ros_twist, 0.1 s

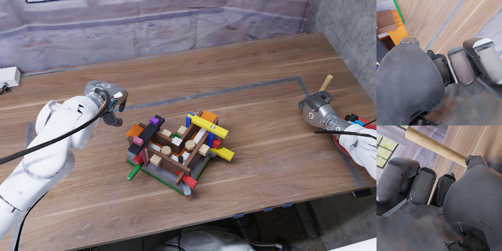R 588 -493 76, 72 -62 -31, -67 -74 -7, 34, tips -33 -136 248, -31 -179 250, -8 -135 151, 11 -139 143, 32 -146 135. L 568 165 215, 13 2 -99, 98 -18 13, 23, tips -21 151 239, -20 180 239, 0 141 147, 18 144 139, 35 150 128. Camera 48 86 883, 55 -12 -83, -21 -98 0

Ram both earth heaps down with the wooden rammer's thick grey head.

right_twist: {linear: {x: -0.020, y: 0.012, z: 0.010}, angular: {x: 0.00, y: 0.00, z: 0.00}}
right_gripper: {position: 0.036}
right_thumb: {thumb_x: 0.000, thumb_y: 0.000, thumb_z: 0.000}
right_index: {index_x: 0.000, index_y: 0.000, index_z: 0.000}
right_middle: {middle_x: 0.000, middle_y: 0.000, middle_z: 0.000}
right_ring: {ring_x: 0.000, ring_y: 0.000, ring_z: 0.000}
right_little: {little_x: 0.000, little_y: 0.000, little_z: 0.000}
left_twist: {linear: {x: 0.000, y: 0.000, z: 0.000}, angular: {x: 0.00, y: 0.00, z: 0.00}}
left_gripper: {position: 0.025}
left_thumb: {thumb_x: 0.000, thumb_y: 0.000, thumb_z: 0.000}
left_index: {index_x: 0.000, index_y: 0.000, index_z: 0.000}
left_middle: {middle_x: 0.000, middle_y: 0.000, middle_z: 0.000}
left_ring: {ring_x: 0.000, ring_y: 0.000, ring_z: 0.000}
left_little: {little_x: 0.000, little_y: 0.000, little_z: 0.000}
